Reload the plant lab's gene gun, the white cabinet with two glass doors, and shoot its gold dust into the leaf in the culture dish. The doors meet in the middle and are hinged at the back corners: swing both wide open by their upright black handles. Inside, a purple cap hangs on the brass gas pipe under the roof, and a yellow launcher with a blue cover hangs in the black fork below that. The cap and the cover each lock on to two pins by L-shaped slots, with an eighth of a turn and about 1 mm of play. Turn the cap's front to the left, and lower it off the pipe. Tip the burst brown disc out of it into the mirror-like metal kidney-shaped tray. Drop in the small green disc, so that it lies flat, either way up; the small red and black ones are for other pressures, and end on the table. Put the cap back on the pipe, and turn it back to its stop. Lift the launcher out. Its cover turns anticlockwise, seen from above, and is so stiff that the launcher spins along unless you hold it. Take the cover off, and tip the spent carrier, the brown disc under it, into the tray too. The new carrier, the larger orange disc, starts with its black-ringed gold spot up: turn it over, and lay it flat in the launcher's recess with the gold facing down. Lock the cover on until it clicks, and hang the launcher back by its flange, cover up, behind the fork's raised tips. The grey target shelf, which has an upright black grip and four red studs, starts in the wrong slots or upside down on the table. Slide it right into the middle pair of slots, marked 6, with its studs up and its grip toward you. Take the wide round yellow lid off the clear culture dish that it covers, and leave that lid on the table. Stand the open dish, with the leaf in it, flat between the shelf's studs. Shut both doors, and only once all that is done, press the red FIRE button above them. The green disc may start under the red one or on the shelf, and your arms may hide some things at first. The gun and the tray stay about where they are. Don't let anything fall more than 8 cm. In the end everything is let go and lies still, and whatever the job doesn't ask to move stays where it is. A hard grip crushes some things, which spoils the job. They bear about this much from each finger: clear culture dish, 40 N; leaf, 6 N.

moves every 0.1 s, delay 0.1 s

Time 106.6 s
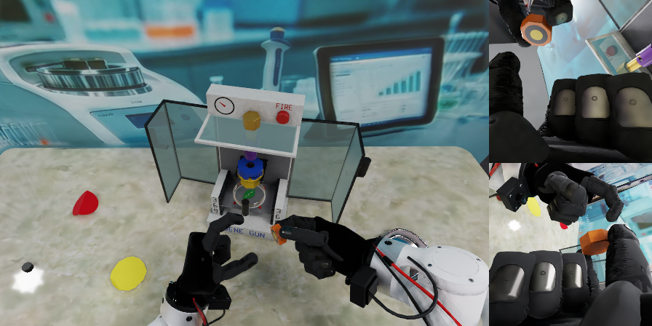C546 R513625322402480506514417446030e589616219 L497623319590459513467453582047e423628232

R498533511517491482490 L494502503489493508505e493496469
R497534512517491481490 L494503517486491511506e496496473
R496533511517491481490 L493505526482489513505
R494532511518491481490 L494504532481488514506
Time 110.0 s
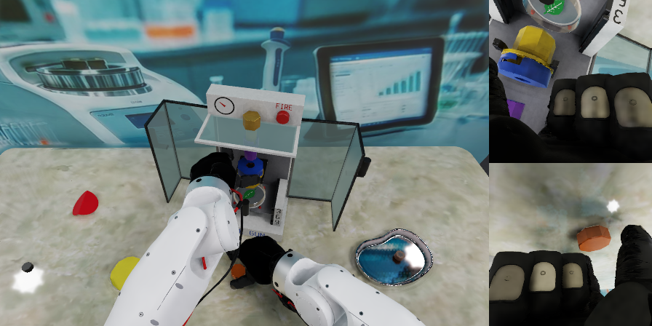C546 R493677332441581495508499400049e585619246 L493637371558564550434500575071e441627252

R511472498500500511500 L513505512e519496506
R516471494499500520500 L509507508e516498502
R525479494498501524507 L502505504500499500467
R525483493497500525507 L499503501500499501467
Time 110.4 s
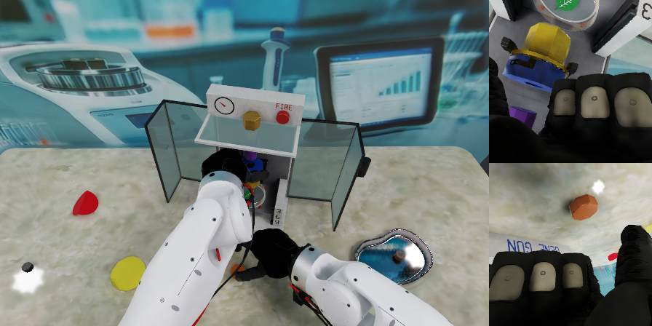C546 R497665330422562493509500400052e591616242 L497640374558564550434500575055e446626254

R527488493497501525506 L499499501500500500488
R526489494498501525500 L500500501500500500489
R525491493497501525500 L500500501500500500489
R524490494497501524500
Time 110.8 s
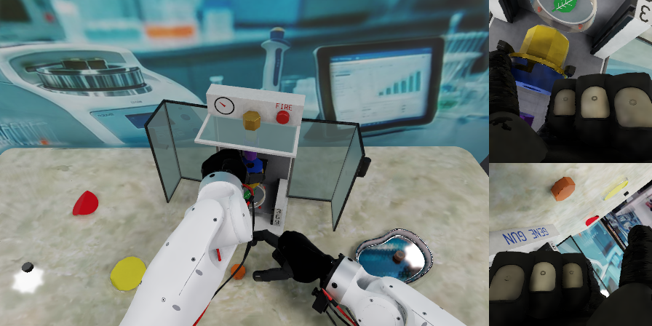C546 R507658327404528491509500400057e593615237 L497640374558565550434500575054e447626254

R520492495497500520505
R516494496498500517505 Le505500497
R511496498499501511500 Le506500497
R507497500499501507500e501499504
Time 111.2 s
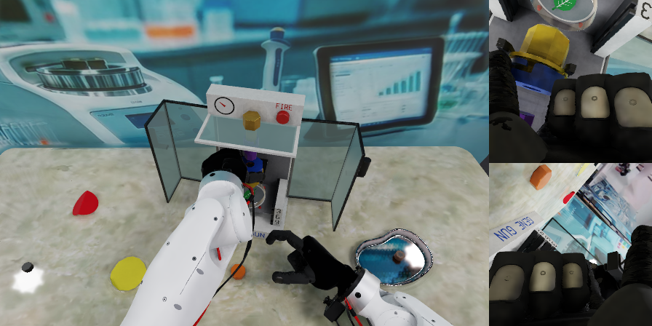C546 R513654325400503491509500400060e592616237 L497639374558564550434500575054e447626254

R504498500499500503500e503497504
R501502499
hold
hold
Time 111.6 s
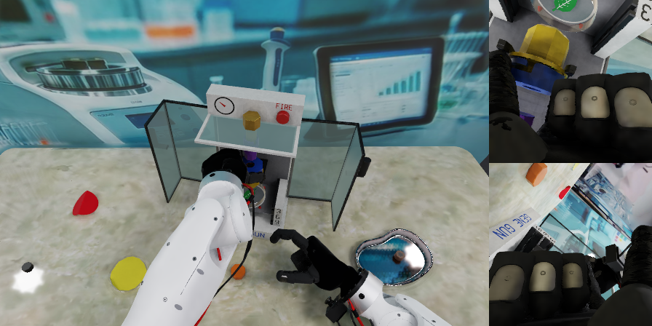C546 R514653325400499491509500400060e592616238 L497640374558565550434500575054e448626253

hold
L500497500
L500495500500502500490
L500493500500503500490
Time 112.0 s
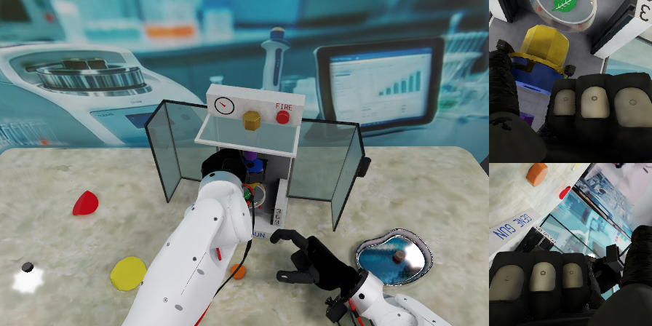C546 R514654325400500491509500400060e592616238 L498639374558565549435501576054e447626253

L498491502501504500490
L499489503501503500490
L498490502501502500490
L498493497
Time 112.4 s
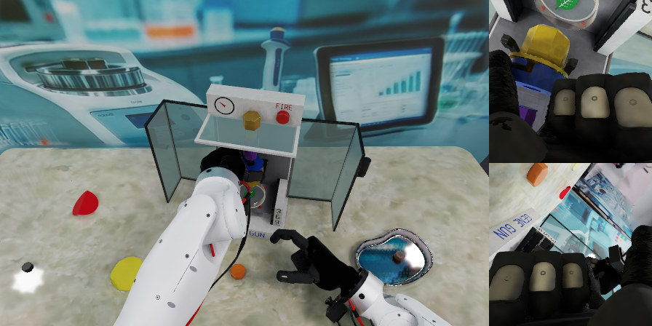C546 R514654325400500491509500400060e592616238 L497637374560565546439501579054e446626253

L497496492
Re505496505 L496499483
Re505496505 L495499477
L494499471
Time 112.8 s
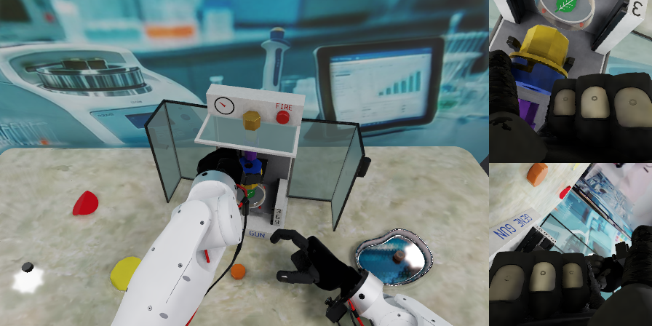C546 R514654325400500491509500400060e593615239 L495637368560565546439500579054e443627249

L494498468
L492499463500504500490
L492500459501507500490
L489501453501514500490
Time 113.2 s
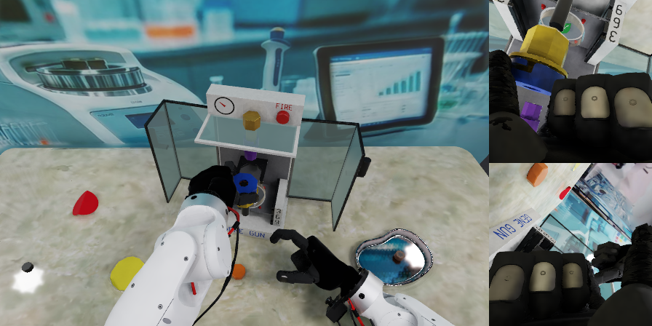C546 R514654325400500491509500400060e593615239 L492637354562565544442500582054e434629237

L489502448500521499490
R497500500 L489505450501523500490
R494500499e502498505 L494507453501523500490
R486499498e500499505 L502511462500520500490
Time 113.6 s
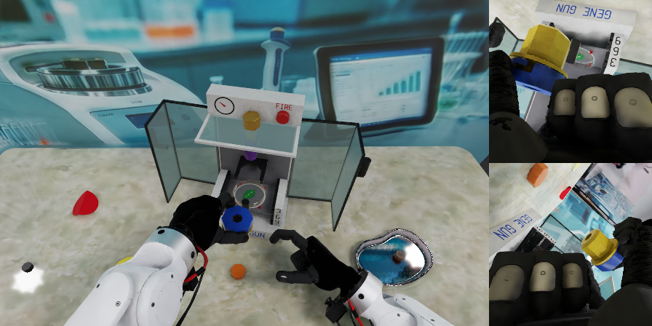C546 R513654325400500491509500400060e593615239 L490640332574564520473501596054e418627224

R481500497 L507512472501516500490
R484499498 L508510482501511500490
R489499499 L504509488500507501490
R494500500 L502503495500503500490
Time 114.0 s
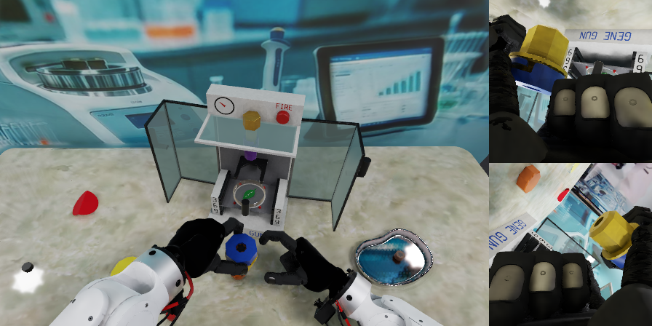C546 R507654325400500491509499400060e592615240 L492644324576565508490500599054e410624220

R497499499 L501501498
hold
hold
hold
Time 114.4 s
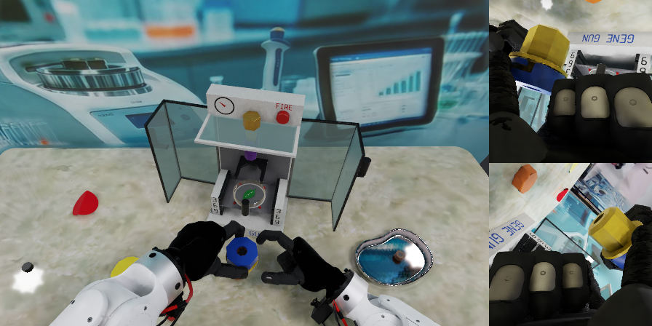C546 R507653325400500491509500400060e591616240 L492645324576565507491500600054e409623220

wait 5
R497501499501501500500
R494501499
R487500498500501501500
R484499498500502501500
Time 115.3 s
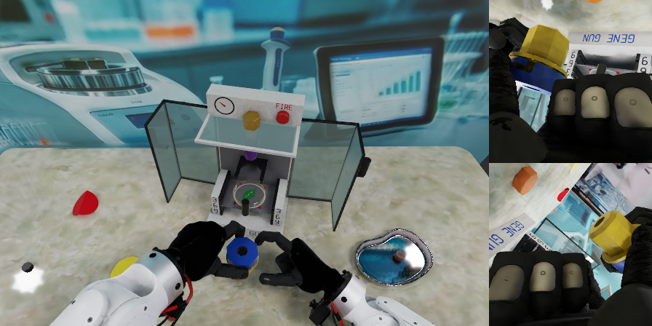C546 R505654325400500492508501400060e590616240 L492644324576564507491500600054e409623220

R487499497
R489499497500500501496
R490500498
R490500499
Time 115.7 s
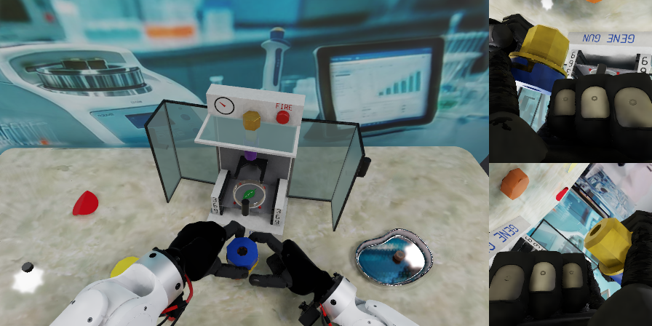C546 R500654324400500493507501400060e588618239 L492644324576564507491500600054e409623220

R492499499
R493499499
R492499499
R491500499
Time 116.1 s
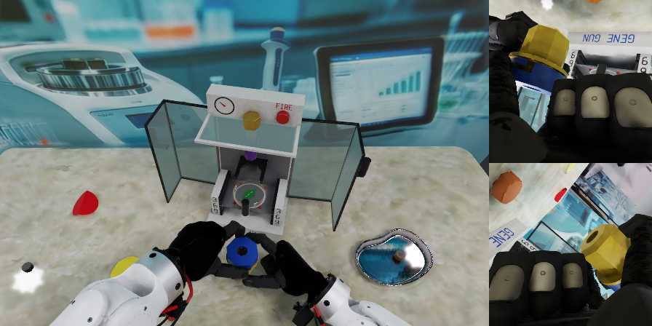C546 R497654323400500493507501400060e587619239 L492644324576564507491500600054e409623220

R494499500
R498499500500500500468e502498504
R500500500501500500468e503498504
R498501498501499500484
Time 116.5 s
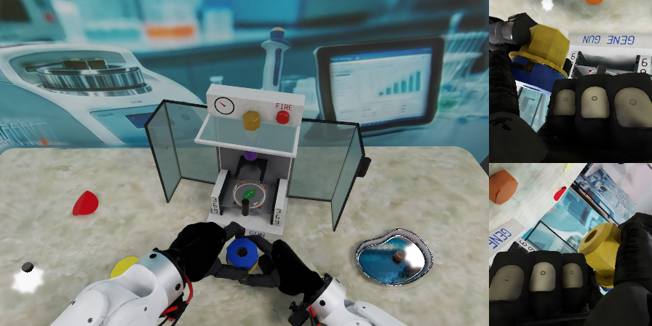C546 R496653324400499494506501400045e587619240 L492645323576565507491500600054e409623220

R498501498500499500485
R498502498499500499485
R499501498
R499501498
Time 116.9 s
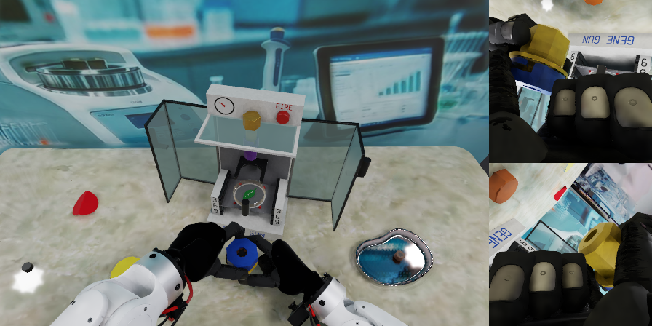C546 R496653324400500495505501400045e587619240 L492645323576565507491500600054e409623220

R499501498
R499501498
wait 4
R500501499500501500490 L500499500500498500490
R500500500500503500490 L500499500500496500490
R500500500500509500490 L500499499500491500490
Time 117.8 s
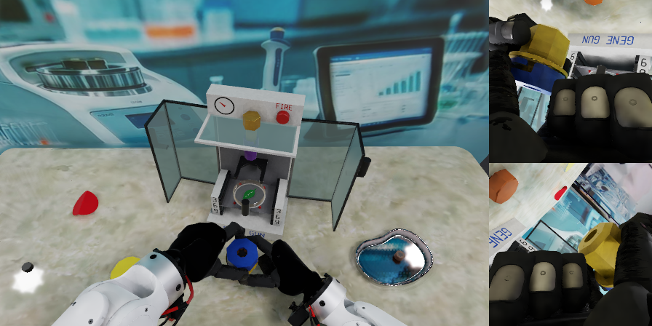C546 R496653324400499496504501400045e587619238 L492645323576565509488500599054e411624219

R501500500500513500490 L501499499500487500490
R501500499499516501490 L502499497500485499490
R500500499499517501490 L502499497500484499490
R500501498499516501490 L502500496499484499490
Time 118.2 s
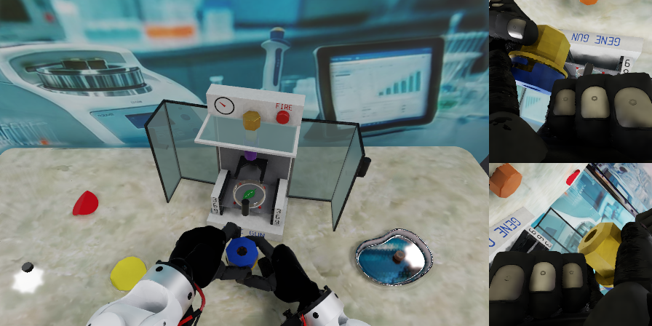C546 R496653324402499517483501402045e585620232 L492645323572565525467500595054e417624213

R500501498500515501490 L502500496500486499490
R500501499500511500490 L502500497500490499490
R500501499499507500490 L502500498500494500490
R501500499499503500490 L501500499500497500491
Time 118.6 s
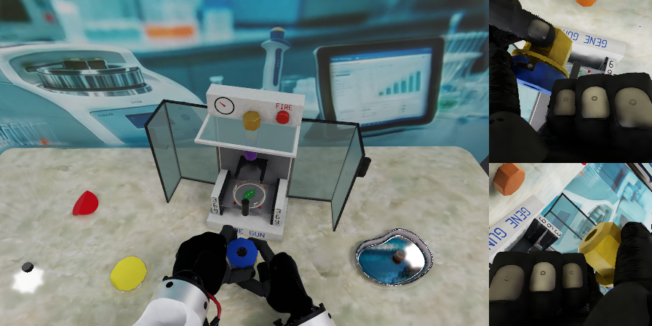C546 R496653324406499533467501406045e581622227 L492644322567565536453500588052e423625209

L501501499500499500491
L500502499499500500491
L500502499
L500502500
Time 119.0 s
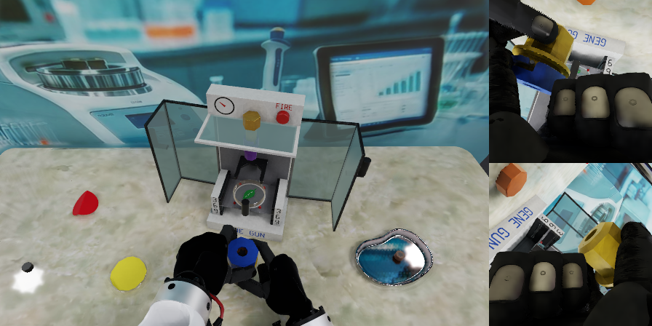C546 R496654324406499533467501406044e581622226 L492644322567564536453500588052e424625209

hold
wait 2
L500498499
L500494499
L500490499
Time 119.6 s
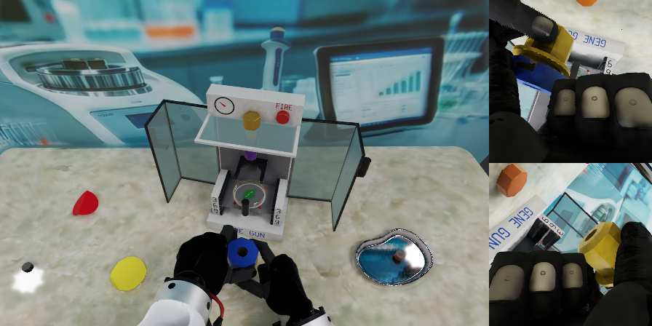C546 R496653324406499533467501406044e581622226 L492644322567565536452500588052e424625209

L500487499
L500488499
L500490499
R505501501 L496495497
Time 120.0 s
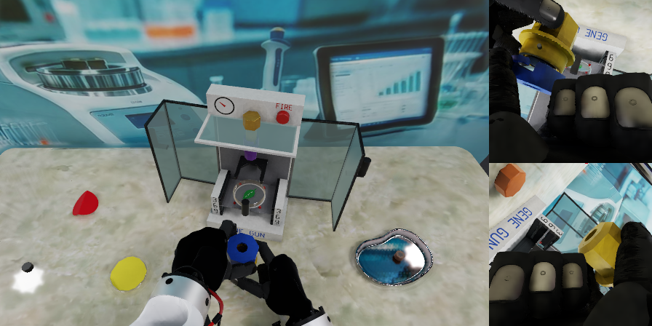C546 R496653323406499533467501406044e581622226 L492639322567564536452500588052e423625209

R510501501 L492498496
R522501501 L482502493
R531500501 L475502490
R543501503500500497490 L475508489
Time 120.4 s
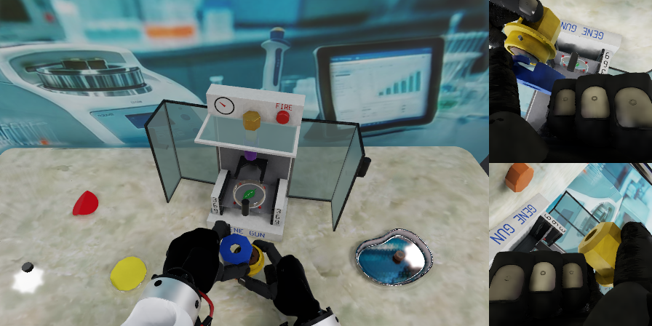C546 R503654323406499533467500406044e586619226 L487639320568564536453500588052e420623206

R550502505500498494490 L478513489
R556505509500496488490 L485528488
R558506512500494484490 L490538488
R558505514499493481490 L497553486497501501490
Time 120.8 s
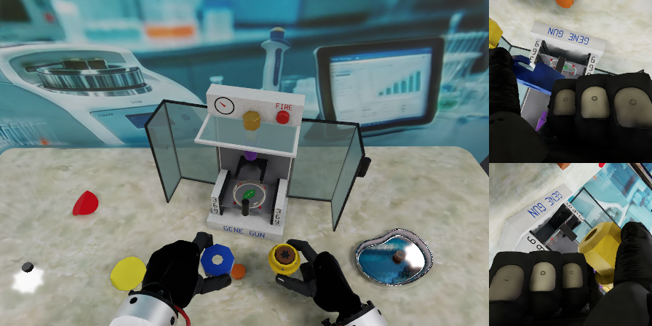C546 R524656325405513527474503404044e598610227 L481647316568563537452499588052e415619200

R558505517499493479490 L501559486497501501490
R558504517500492478490 L503559487
R559505517500492478490 L504557487
R559506518499492478490 L504548489
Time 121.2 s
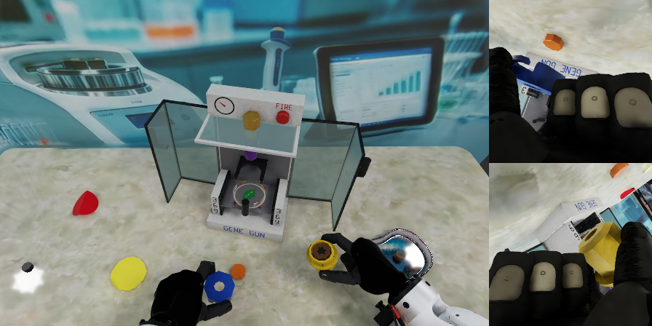C546 R546660330410542514488507401044e609598232 L481668312568564536453500588052e417618198

R559505518499492478490 L503539491
R559504519500492478490 L502528495
R560504520500493478490 L501522497
R559504519500493478490 L501514499
